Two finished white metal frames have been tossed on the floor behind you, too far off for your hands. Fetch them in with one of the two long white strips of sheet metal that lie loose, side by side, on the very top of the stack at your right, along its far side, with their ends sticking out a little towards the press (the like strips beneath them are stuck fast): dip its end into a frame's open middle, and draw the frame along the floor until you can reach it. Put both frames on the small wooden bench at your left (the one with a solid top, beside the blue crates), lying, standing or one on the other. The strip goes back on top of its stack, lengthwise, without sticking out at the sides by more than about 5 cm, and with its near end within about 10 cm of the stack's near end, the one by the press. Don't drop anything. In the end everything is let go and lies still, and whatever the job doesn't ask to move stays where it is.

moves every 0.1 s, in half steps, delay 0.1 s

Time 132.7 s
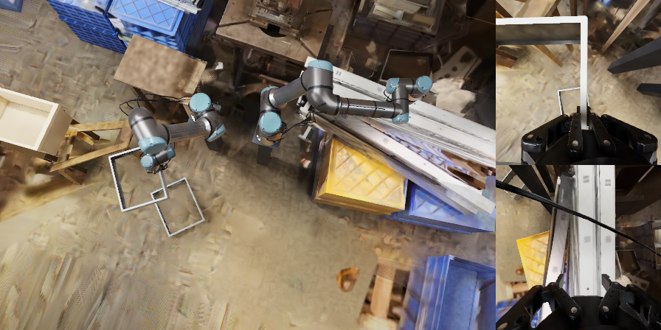C581 R708998414500600500541500591083 L361999343501600500597499523014

L443402588500550500490
L446398593500550500490
L448396599500552500490
L445384610501558502490
L444374621501562502490
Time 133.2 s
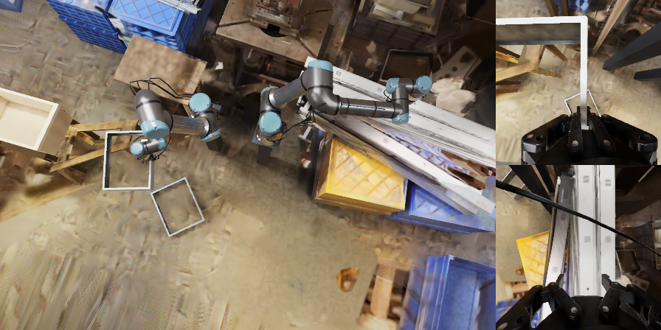C581 R708998414500600500541500591083 L352999358501600500600499495014

L457402596501550502490
L461398601500550500490
L464396604500552500490
L466384617500558500490
L467374627500564500490
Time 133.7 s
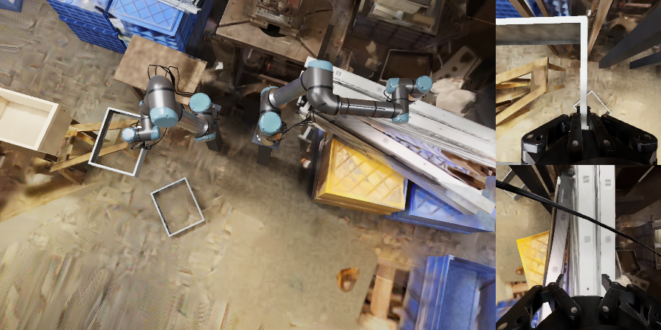C581 R708998414500600500541500591083 L345999374500600500595500468014

L473400600500550500490
L476398603500552500490
L479394606500552500490
L485416584500542500490
L489438562501530502490
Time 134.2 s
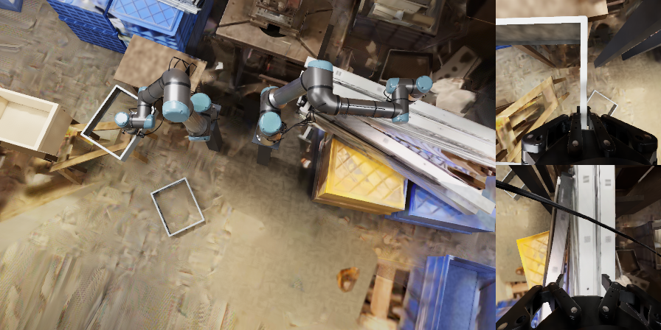C581 R708998414500600500541500591083 L341999390501600500582500442014

L494464535501518502490
L497482518501510502490
L497490509
L497494505
L499496502
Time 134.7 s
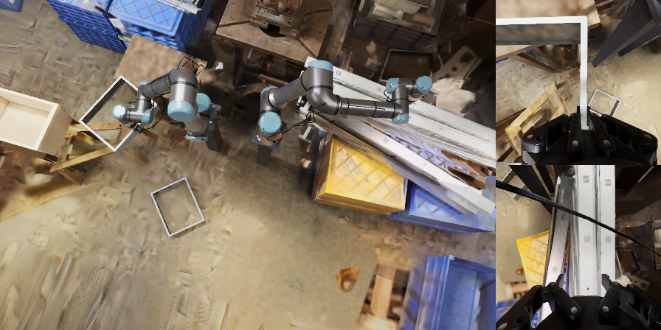C581 R708998414500600500541500591083 L341999394500600500577500436014

hold
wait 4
L495504510500504500490
L483510542500520500490
L467520591500544500490
L454532649500572500490
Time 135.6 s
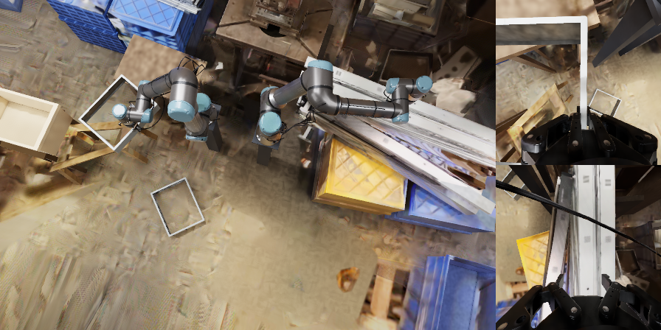C581 R708998414500600500541500591083 L340999397500600500574500433014

L448544705498600501490
L455554755498620501490
L470544709498598501490
L487550731498608501490
L507554744499612498490
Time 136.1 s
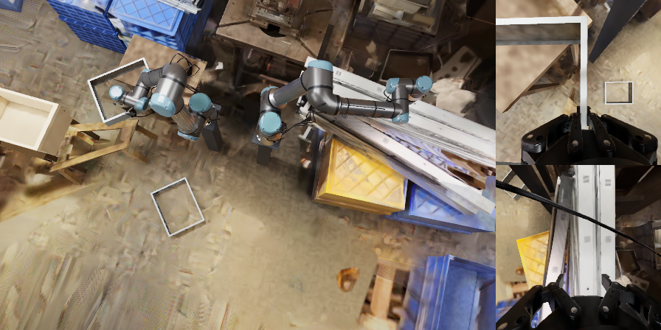C581 R708998414500600500541500591083 L333999428500600500532500405014

L512544697499590498490
L528548709499594498490
L543548702500592500490
L550546690500588500490
L548538657500572500490
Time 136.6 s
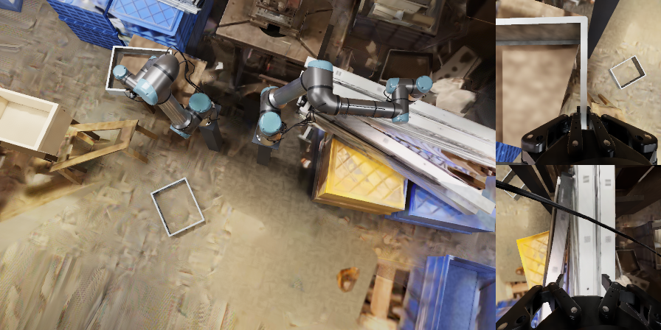C581 R708998414500600500541500591083 L336999459500600500482500402014

L536526606500550500490
L525516564500530500490
L514510533500516500490
L507506517500508500490
L504504507
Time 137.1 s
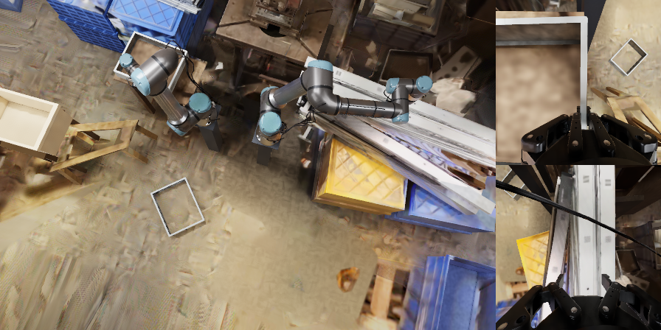C581 R708998414500600500541500591083 L340999472500600500462500408014

L503502503
hold
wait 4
L499518498
L499548498
L499564498
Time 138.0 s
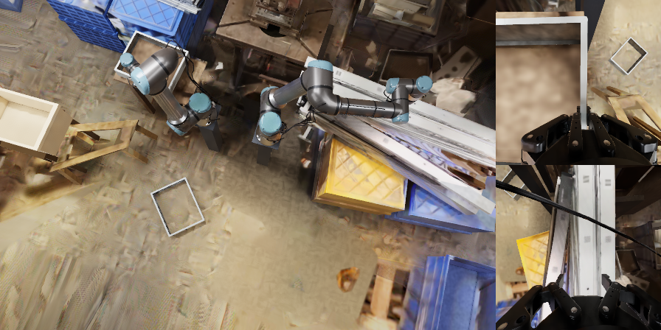C581 R708998414500600500541500591083 L340999473500600500461500408014

L499556498
L499540498
L499522498
L499512498
L499506498
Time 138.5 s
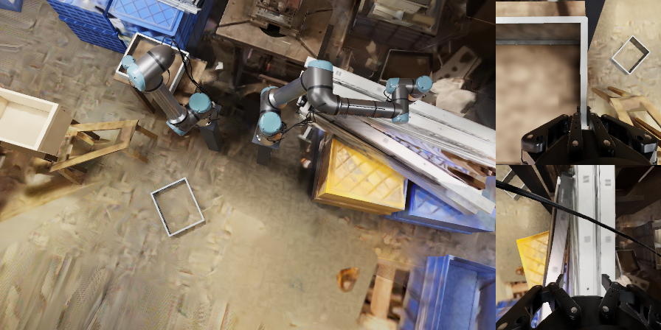C581 R708998414500600500541500591083 L340999473500600500461500408014

hold
hold
L500496500
L500496500
L500496500
L500496500
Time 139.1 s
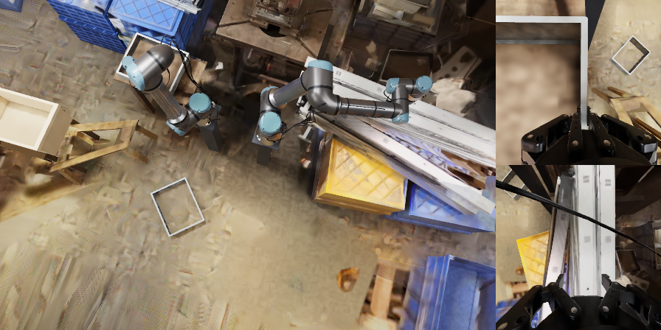C581 R708998414500600500541500591083 L340999473500600500461500408013

L500496500
hold
hold
hold
hold
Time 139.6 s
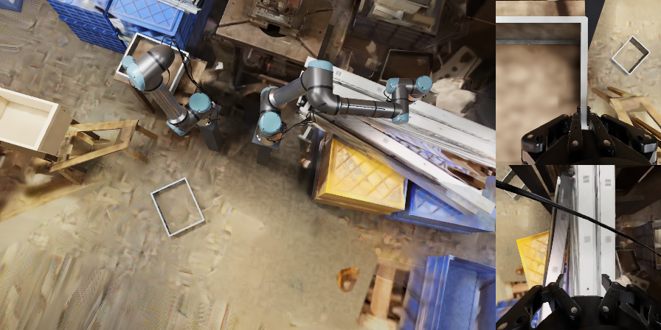C581 R708998414500600500541500591083 L340999472500600500461500408013

hold
L500500500500500500537
L501500502500500500537
L501500502500500500537
L501500502500500500537
L500500500500500500530
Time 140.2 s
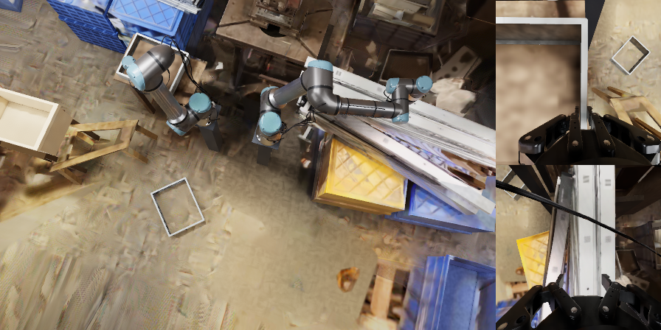C581 R708998414500600500541500591083 L340999473500600500461500408036

L500500500500500500515
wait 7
L496458495500498500500
L494414487500496500500
L481388456500484500505
L470374427500474500505
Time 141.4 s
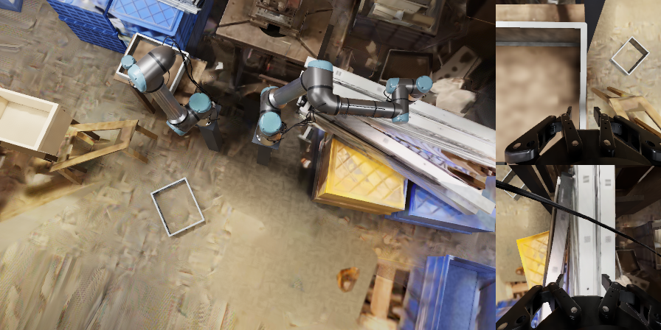C581 R708998414500600500541500591083 L340999472500600500462500407050

L463378396500462500509
L459386375500456500509
L459392360500452500510
L469420388500462500509
L472422385500460500506
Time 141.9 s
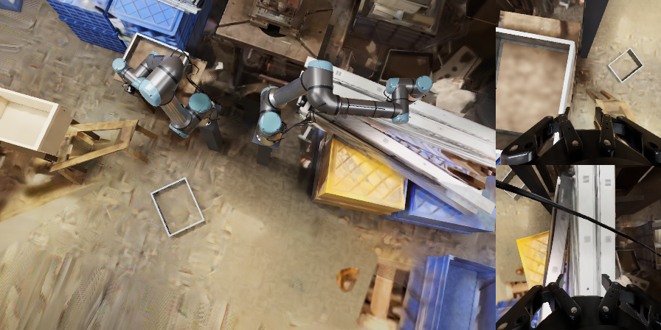C581 R708998414500600500541500591083 L334999455500600500482500402059

L477420380500460500510
L480414368500454500507
L483406357500450500510
L489402349500448500509
L496400345500448500511
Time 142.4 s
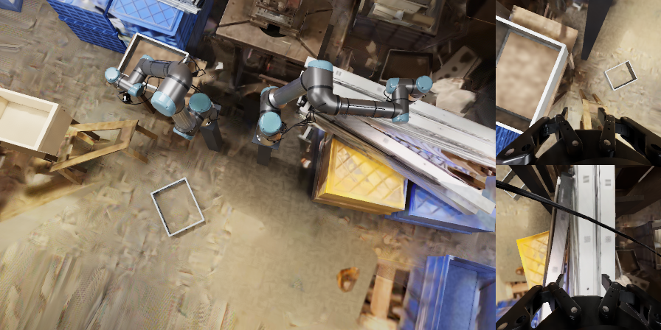C581 R708998414500600500541500591083 L331999436500600500504500400069

L498422382500460500509
L502422380500460500506
L508420379500458500509
L513412367500454500506
L523404358500450500510
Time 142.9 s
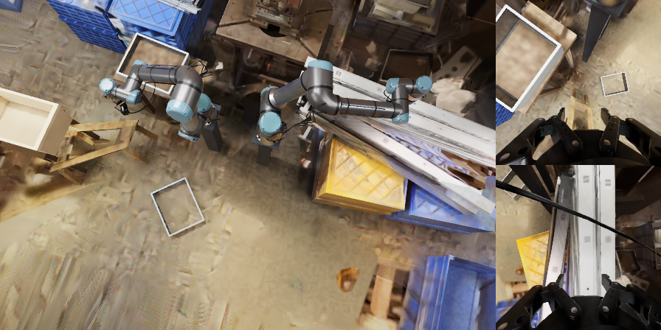C581 R708998414500600500541500591083 L331999417500600500527500404078

L529400352500448500510
L525422386500460500507
L519446422500472500505
L512468455500484500500
L506484477500492500500
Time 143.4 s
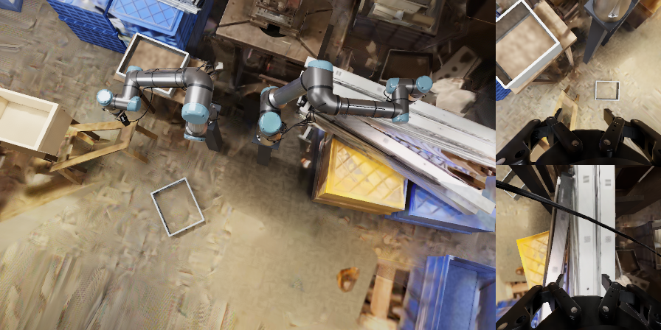C581 R708998414500600500541500591083 L334999400501600500546500411088

L503492489
L501496496
hold
hold
hold
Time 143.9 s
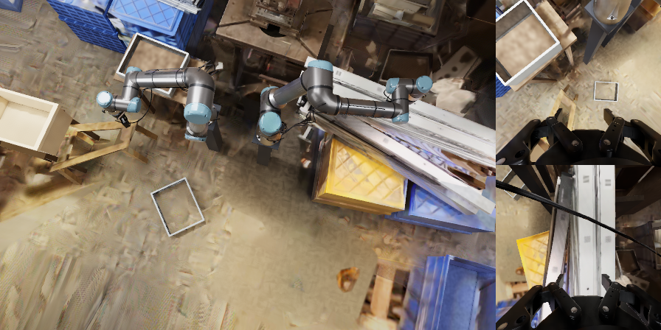C581 R708998414500600500541500591083 L335999398500600500548500412088

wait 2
L496502499
L486508494500496500500
L468516484500492500500
L450528471500486500500
L429544456500480500500
L409562439500474500500
L393582419500468500500
L378606398500464500500
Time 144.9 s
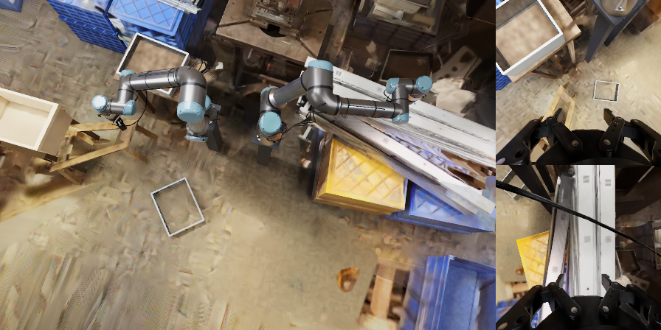C581 R708998414500600500541500591083 L325999392500600500556500417088

L371630375500458500500
L369658353500454500500
L402632379500464500500
L407654361500460500500
L416682341500456500500
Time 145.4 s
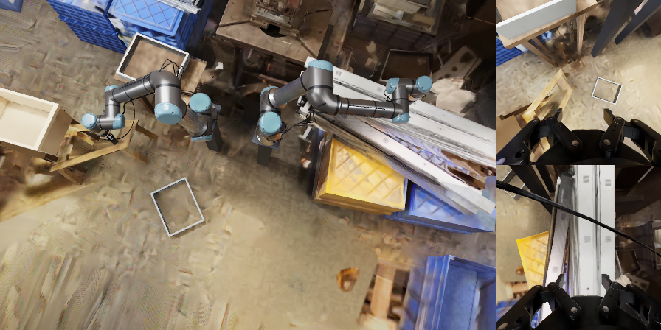C581 R708998414500600500541500591083 L307999374500600500572500430088

L437650371500466500500
L443686344500460500500
L460722322500456500500
L473684354500464500500
L489724330500458500500
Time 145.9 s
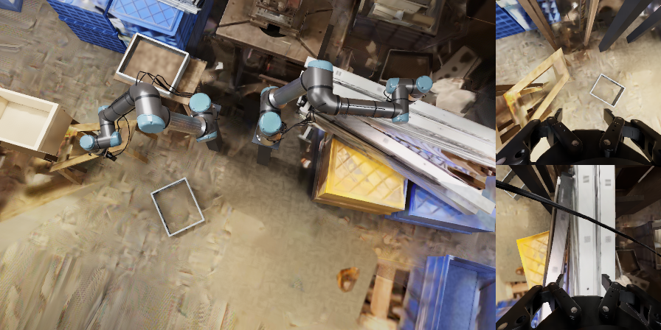C581 R708998414500600500541500591083 L297999351500600500585500447088

L500670373500468500500
L520714348500462500500
L522666385500470500500
L545718357500462500500
L541670392500470500500
